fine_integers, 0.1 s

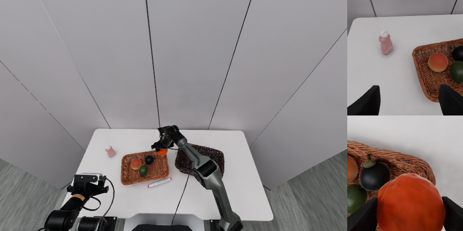R 399 25 158, 9 28 -96, 43 -87 -21, 66. L 170 308 281, 79 1 -62, 0 -100 -2, 65. Camera -64 -50 1000, 66 0 -75, 1 -100 1
39931,2477,15777,-28095,-6270,-2122,6606,16969,30780,28137,-28138,130,-13642,6454

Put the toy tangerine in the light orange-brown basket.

36578,3825,14417,-28765,-8454,-2058,2570,16966,30762,28123,-28131,142,-13627,6456
